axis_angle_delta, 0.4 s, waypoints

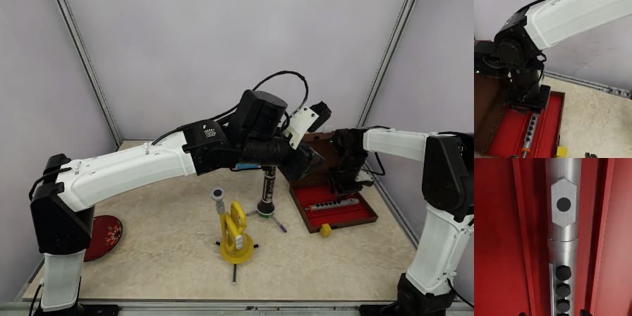R 349 -335 64, 3 2 -100, -98 -18 -3, 33. L 212 -160 347, 33 -87 -37, -93 -36 1, 36. Camera -170 7 659, 77 0 -64, 0 -100 0

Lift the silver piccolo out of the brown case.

right position: -0.4 -0.1 -3.2; rotation: -0.13 0.98 0.15 1.9; gripper: 3.2
left gripper: 3.6
